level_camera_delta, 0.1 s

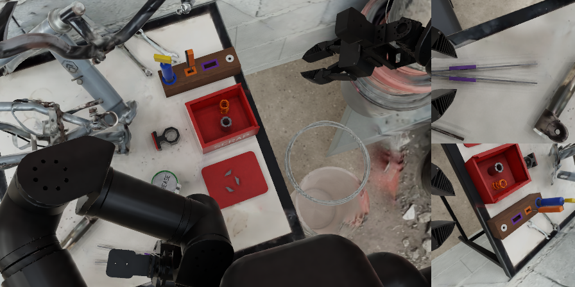R 203 869 381, -64 77 10, 16 0 99, 32. L -126 983 -31, -31 95 3, 10 0 99, 41. Camera 1041, 0 97 23, 100 0 0

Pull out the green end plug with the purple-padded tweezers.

R500500500500500500501 L499501499499500500501
